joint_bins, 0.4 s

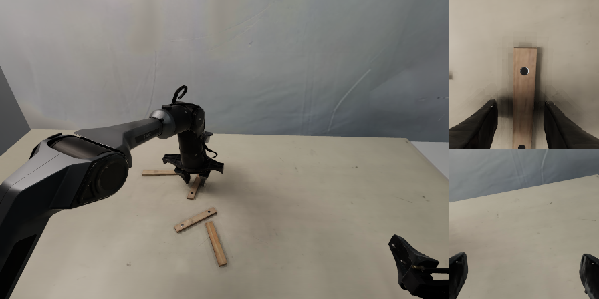R joints -4 0 1 1 22 9, 176 -307 178, 95 -7 -31, -12 -98 -17, 100. L joints -25 144 -124 0 69 -12, 468 81 19, 8 -3 -100, -21 -98 1, 40. Camera -1 5 507, 78 -1 -63, 1 -100 2

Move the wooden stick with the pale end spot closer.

128 128 128 128 128 128 255 127 132 127 129 129 126 101
